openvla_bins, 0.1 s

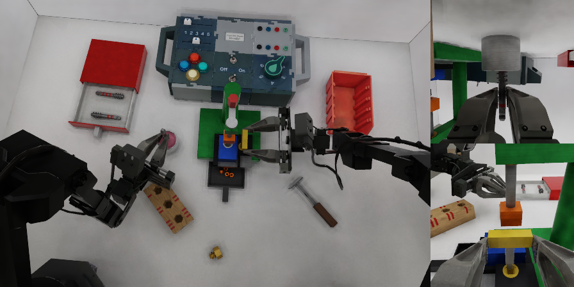R 77 -6 713, -99 -1 14, 5 -95 30, 45. L -125 -13 735, 43 -74 53, -89 -43 11, 10. Camera 774, 1 -29 -96

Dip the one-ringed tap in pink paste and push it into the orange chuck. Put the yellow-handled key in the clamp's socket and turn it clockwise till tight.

128 128 130 128 128 128 0 128 128 128 128 128 128 0
